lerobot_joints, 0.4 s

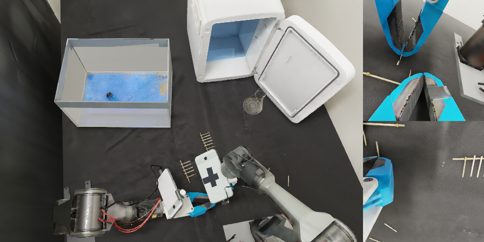R joints 22 79 -48 5 64 65, 145 -189 20, -4 2 -100, 94 34 -3, 1. L joints -11 115 -25 -8 -62 111, 82 -149 20, 23 -89 -39, -83 -39 40, 0. Camera 20 -30 968, 36 1 -93, 7 -100 1
{"right_j1.pos": 21.7, "right_j2.pos": 79.3, "right_j3.pos": -47.6, "right_j4.pos": 4.8, "right_j5.pos": 63.9, "right_j6.pos": 64.6, "right_grip.pos": 1, "left_j1.pos": -10.6, "left_j2.pos": 115.0, "left_j3.pos": -24.9, "left_j4.pos": -7.9, "left_j5.pos": -62.4, "left_j6.pos": 111.1, "left_grip.pos": 0}

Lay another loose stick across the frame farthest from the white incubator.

{"right_j1.pos": 23.7, "right_j2.pos": 78.8, "right_j3.pos": -48.7, "right_j4.pos": 6.0, "right_j5.pos": 63.7, "right_j6.pos": 67.4, "right_grip.pos": 0, "left_j1.pos": -10.6, "left_j2.pos": 114.5, "left_j3.pos": -25.0, "left_j4.pos": -7.9, "left_j5.pos": -60.7, "left_j6.pos": 110.8, "left_grip.pos": 0}
